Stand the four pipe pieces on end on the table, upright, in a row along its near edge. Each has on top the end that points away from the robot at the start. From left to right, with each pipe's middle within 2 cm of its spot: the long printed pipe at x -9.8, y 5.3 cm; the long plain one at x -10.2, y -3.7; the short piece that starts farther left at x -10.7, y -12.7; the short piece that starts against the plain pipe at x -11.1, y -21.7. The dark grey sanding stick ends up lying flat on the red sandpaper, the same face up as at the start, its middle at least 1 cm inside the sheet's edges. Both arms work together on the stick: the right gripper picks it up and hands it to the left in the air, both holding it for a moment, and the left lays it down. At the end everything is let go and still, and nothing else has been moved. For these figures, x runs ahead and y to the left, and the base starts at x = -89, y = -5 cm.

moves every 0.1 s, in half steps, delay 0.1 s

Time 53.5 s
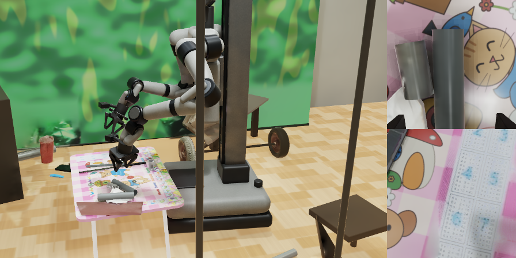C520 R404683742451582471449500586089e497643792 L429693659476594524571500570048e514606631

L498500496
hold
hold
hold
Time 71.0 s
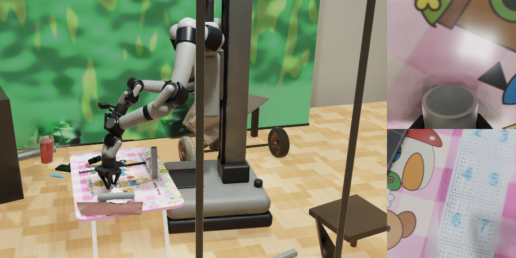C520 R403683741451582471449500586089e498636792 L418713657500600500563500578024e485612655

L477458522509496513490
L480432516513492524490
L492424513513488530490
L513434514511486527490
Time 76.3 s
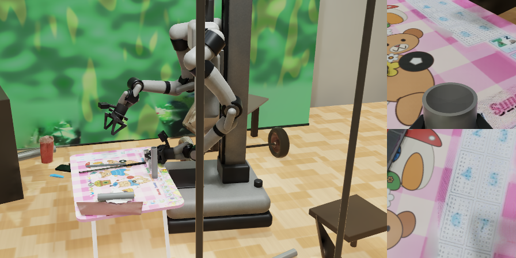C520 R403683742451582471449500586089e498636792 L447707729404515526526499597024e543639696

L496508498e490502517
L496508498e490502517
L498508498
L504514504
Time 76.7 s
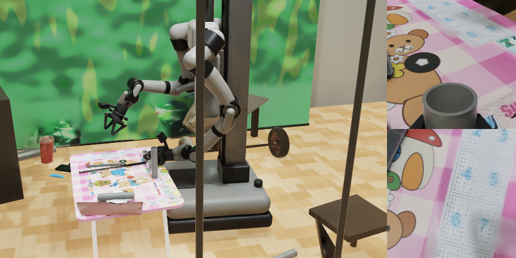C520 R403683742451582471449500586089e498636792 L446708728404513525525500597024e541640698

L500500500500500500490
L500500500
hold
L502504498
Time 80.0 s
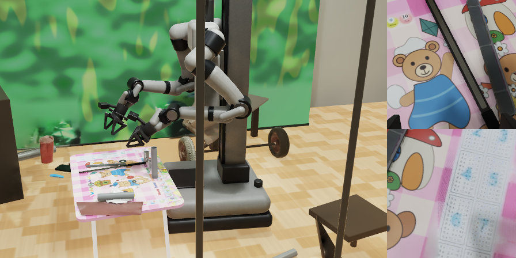C520 R403683742451582471449500586089e498636792 L431682698421561508506495600053e551635684

L479492435498494484500
L481494439500494486500
L486502432500494486500
L488506430500494486500
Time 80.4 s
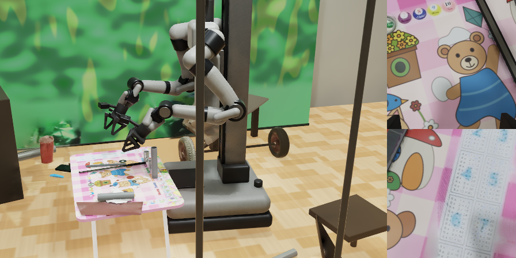C520 R403683742451582471449500586089e498636792 L428682685429570503501496600053e544637682

L490512430500496486500
L492518433502496486500
L492518427500494486500
L495510457499496490500
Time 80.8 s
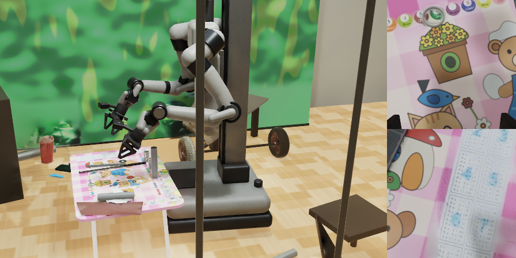C520 R403683742451582471449500586089e498636792 L426684671435576501497497600053e539638678

L495510455499498490496
L496516443502498486500
L495518419498494484500
L493506453499496492500
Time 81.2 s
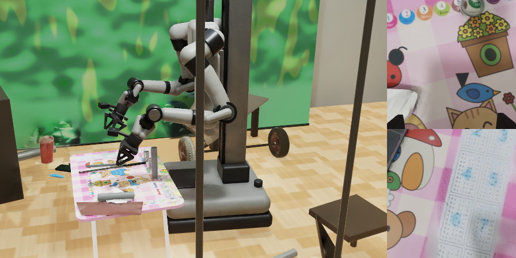C520 R403683742451582471449500586089e498636792 L425687660441581499494497600049e534638674

L495508455501496492500
L498516443501496488500e472484461
L497516425498494486500e465480454
L494504447497498492500
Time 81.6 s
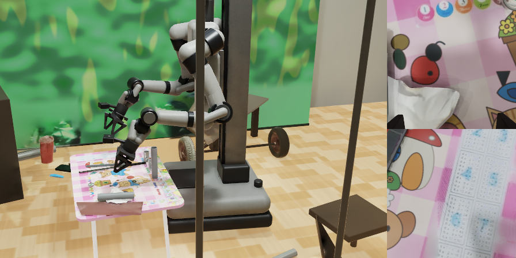C520 R403683742451582471449500586089e498636792 L424690650446584498492497600049e529636669

L497504457499498492500
L498508464501498492500
L500508462501496490500
L498502468501496494500
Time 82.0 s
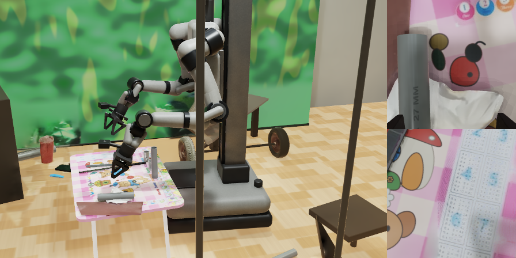C520 R403683742451582471449500586089e498636792 L423691641451587496491499600049e524634664

L499502474
L500504480500498496500
L498502482
L496498481500498496500
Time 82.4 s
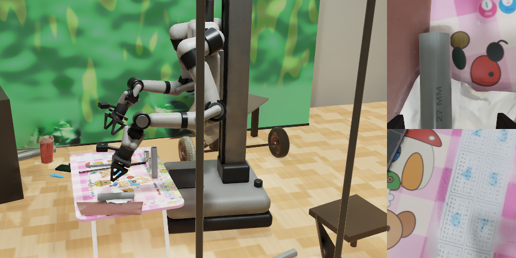C520 R403683742451582471449500586089e498636792 L423692637453588496489499599049e522633661

L498500482
L500502482500498496500
L501502488
L501500492
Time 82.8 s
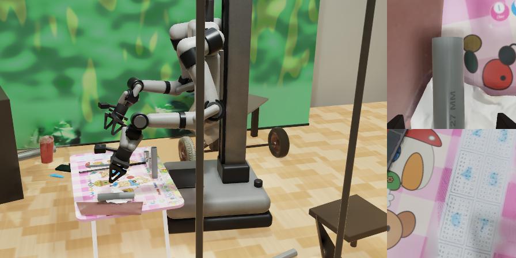C520 R403683742451582471449500586089e498636792 L423693634454589495489500599049e520632660

L500500496
hold
hold
hold
hold
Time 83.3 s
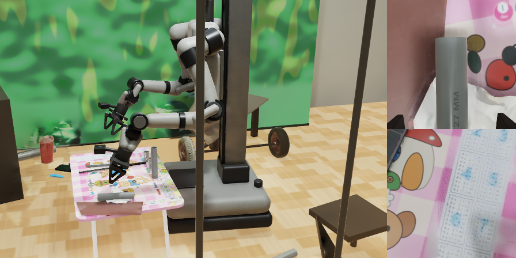C520 R403683742451582471449500586089e498636792 L423693634455589495489500599049e519632660

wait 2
L490522499501500488494
L476544499503498478494
L464546500501500476500
L460532497500500482500
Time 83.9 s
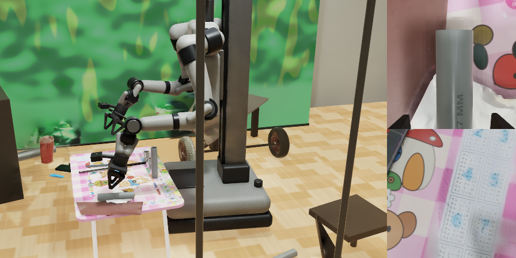C520 R403683741451582471449500586089e498636792 L421700633465594497487499599043e512630659

L470518496499500488500
L478518499499500494500
L484522502498500496500
L487524507500500498500
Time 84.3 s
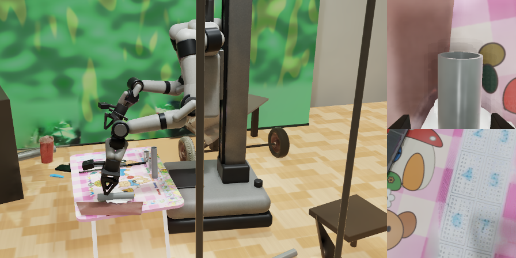C520 R403683741451582471449500586089e498636792 L418706632475597497486500599043e500626658

L481514506
L480506502
L484506500
L488510503
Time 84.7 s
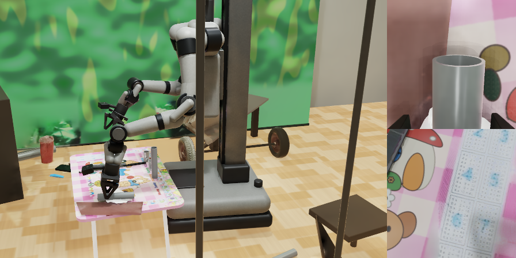C520 R403683741451582471449500586089e498636792 L418710632477597497485499599043e497625659

L487514505
L485512504
L486506502
L486498502498504504460
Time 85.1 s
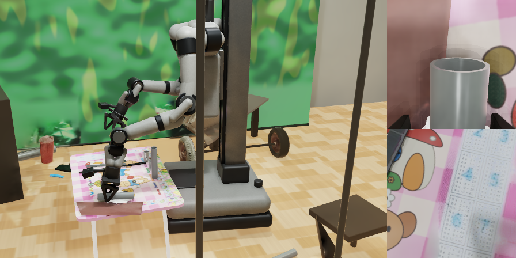C520 R403683741451582471449500586089e498636792 L418713633477597497485499599043e495625660

L486496502498504504460
L486496502498504504472
L488498501498502504475
L488498503500502504475
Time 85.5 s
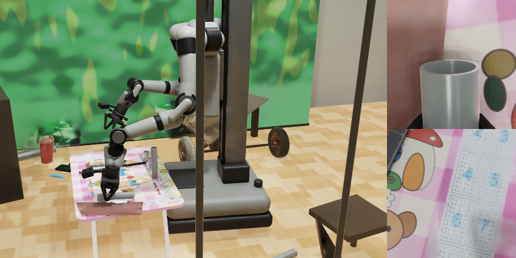C520 R403683741451582471449500586089e498636792 L418713633478597497486500599026e495625660

L490496501500502504475
L494496501
hold
hold
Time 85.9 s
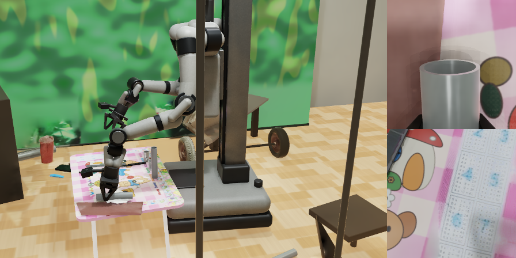C520 R403683741451582471449500586089e498636792 L417713633476597497486499599026e496626660

hold
L498462498496500514490
L498424500495498526490
L518424498495496528490
L542450499495494524490
L547468510497496526490
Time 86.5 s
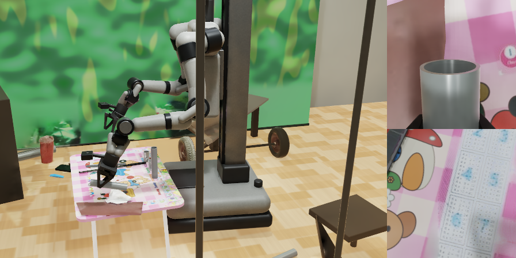C520 R403683741451582471449500586089e498636792 L414696633454589493487501599026e511631661

L539466511497496530490
L532458506494496534490
L529456507496496534490
L529460509496496534490
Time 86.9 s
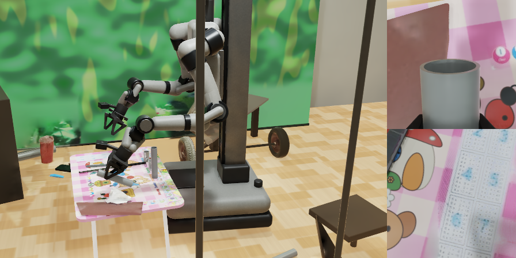C520 R403683741451582471449500586089e498636792 L418689634437577488485503599026e526635666

L527458509496496536490
L531460510496496536490
L535462510496496534490
L540470517496496534490
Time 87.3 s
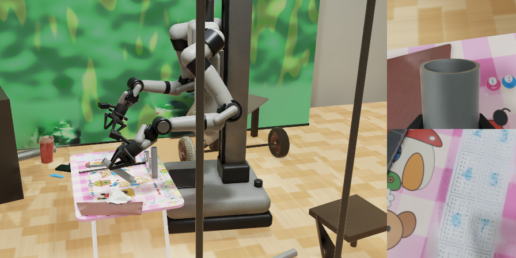C520 R403683741451582471449500586089e498636792 L422679636419556484483504598026e540636674

L544474519496496534490
L554486524496496534490
L559490527494496534490
L567502534494496532490
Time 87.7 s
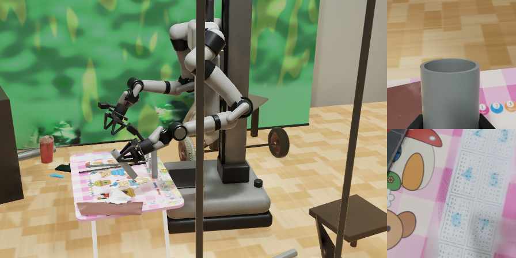C520 R403683741451582471449500586089e498636792 L430672640407531480480503598026e552635684

L568512540497498530490
L549516526500498518490
L545516525498498516490
L551508532495498524490
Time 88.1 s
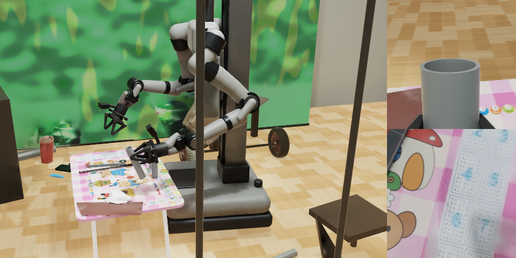C520 R403683741451582471449500586089e498636792 L441673647403512478478502598026e559633692

L550516534498498520490
L559526531500496518490
L558514535497498524490e501498506
L549514530498498520490
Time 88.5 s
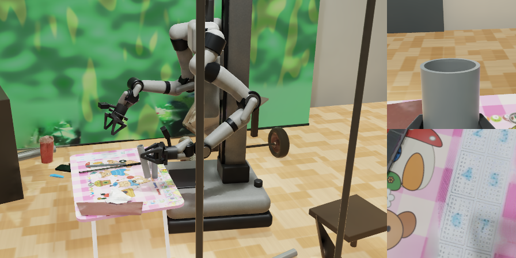C520 R403683741451582471449500586089e498636792 L452674655403491478477501597026e560633696

L544520521498498516490
L541520515496496516490
L532522516499498512490
L517512506499498508490
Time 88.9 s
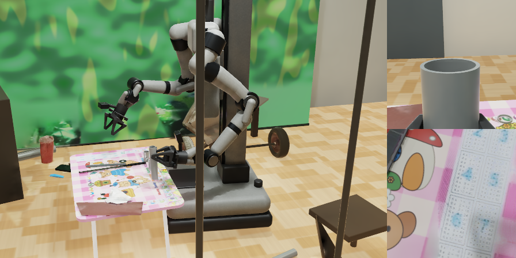C520 R403683741451582471449500586089e498636792 L460678660405481477476501597026e559633697

L512512499
L512514497502498504490e486504478
L512516499e487504474
L511512495502498502490
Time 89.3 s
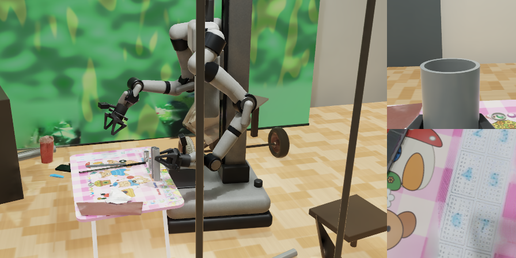C520 R403683741451582471449500586089e498636792 L463681662405477478477501597026e556635696

L509510491
L509512495500498502490
L511510495500498504490
L509510495
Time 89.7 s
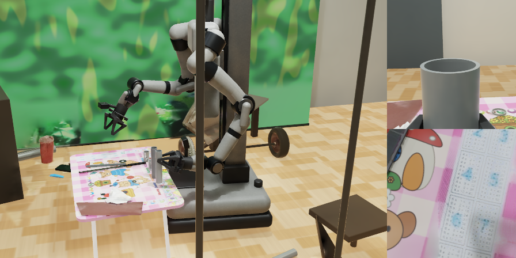C520 R403683741451582471449500586089e498636792 L465683662406475477476501597026e554636693

L503506494
L499500492
L499498494
L501500494
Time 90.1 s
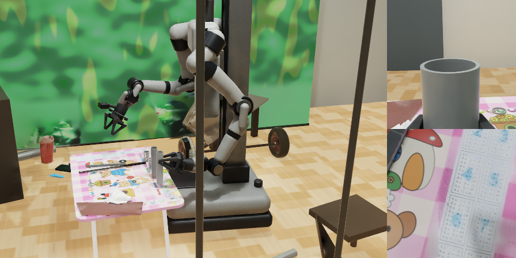C520 R403683741451582471449500586089e498636792 L466684662406475477476501597026e553636693

L501502494
L501500494
L500500496
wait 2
L500504498
L500508498
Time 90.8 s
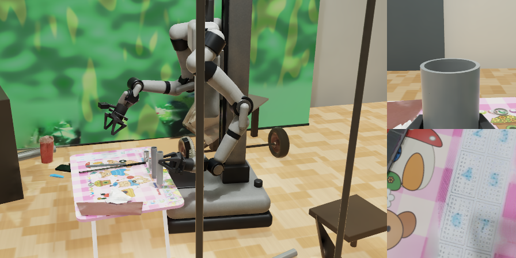C520 R403683741451582471449500586089e498636792 L466685662406475476476500597027e552636693

L500508500
L498508502
L498508502
L498506502
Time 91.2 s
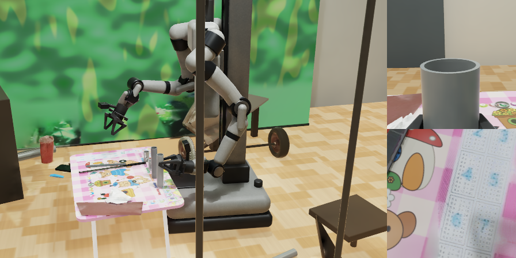C520 R403683741451582471449500586089e498636792 L466687661406475476476501597027e550637692

L500506502
L500508502
L500508502
L500500500
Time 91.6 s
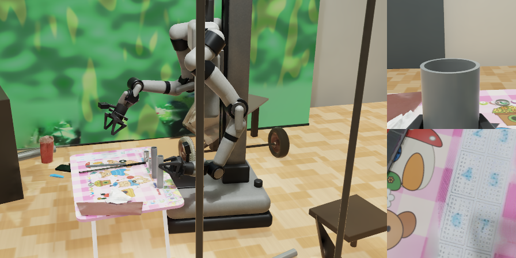C520 R403683741451582471449500586089e498636792 L466689661406474477476501597027e547638690

L500500500500500500490
hold
hold
L500500500500500500540
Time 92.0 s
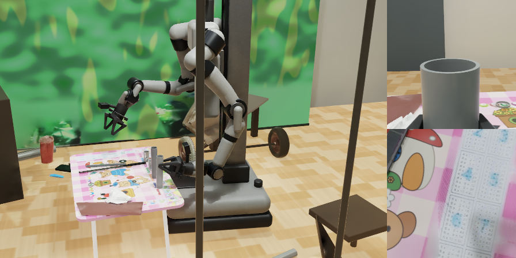C520 R403683741451582471449500586089e498636792 L466689661406473477476501597027e546638690

L502500500500500500540
L502500500500500500537
L500498502500500500516
hold
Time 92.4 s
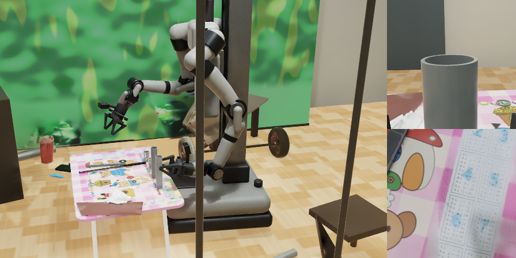C520 R403683741451582471449500586089e498636792 L466689661406474476475501597067e547638690

hold
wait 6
L500468502498506496500
L500438502495512491500
L506444499495512487500
